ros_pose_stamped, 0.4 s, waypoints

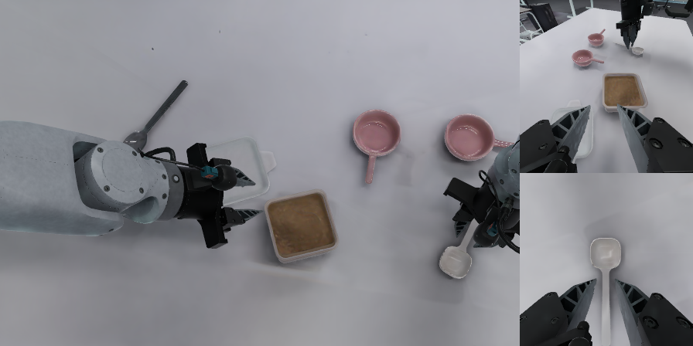R 374 -356 21, -25 12 -96, 45 89 0, 27. L 381 -25 91, 23 -67 -71, -94 -33 0, 40. Camera 127 -64 978, 32 3 -95, 10 -99 0
right_pose: {position: {x: 0.3739, y: -0.3564, z: 0.0209}, orientation: {x: -0.228, y: -0.964, z: -0.031, w: 0.135}}
right_gripper: {position: 0.0267}
left_pose: {position: {x: 0.3807, y: -0.0250, z: 0.0914}, orientation: {x: 0.754, y: -0.533, z: 0.311, w: 0.223}}
left_gripper: {position: 0.0405}

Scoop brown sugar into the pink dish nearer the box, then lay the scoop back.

right_pose: {position: {x: 0.3731, y: -0.3567, z: 0.0145}, orientation: {x: -0.227, y: -0.964, z: -0.032, w: 0.135}}
right_gripper: {position: 0.0000}
left_pose: {position: {x: 0.3810, y: -0.0249, z: 0.0913}, orientation: {x: 0.754, y: -0.534, z: 0.311, w: 0.223}}
left_gripper: {position: 0.0400}
